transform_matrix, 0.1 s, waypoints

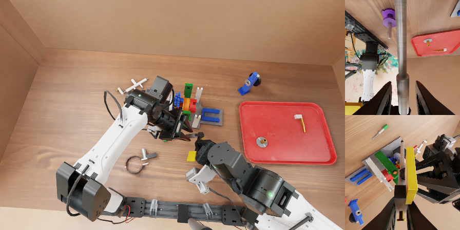R 204 -27 269, 62 43 -65, 14 76 64, 14. L 243 8 232, -18 -75 -64, 97 -23 -1, 31. Camera 36 57 868, 40 1 -92, 7 -100 2
right matrix: -0.770 0.143 0.622 0.204 0.489 0.758 0.431 -0.027 -0.410 0.636 -0.654 0.269; gripper: 0.014
left matrix: 0.139 0.973 -0.183 0.243 0.622 -0.229 -0.749 0.008 -0.771 -0.009 -0.637 0.232; gripper: 0.031

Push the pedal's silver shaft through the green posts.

right matrix: -0.769 0.141 0.623 0.204 0.491 0.754 0.436 -0.026 -0.408 0.641 -0.650 0.270; gripper: 0.000
left matrix: 0.139 0.975 -0.176 0.250 0.631 -0.224 -0.743 0.034 -0.764 -0.008 -0.646 0.252; gripper: 0.032
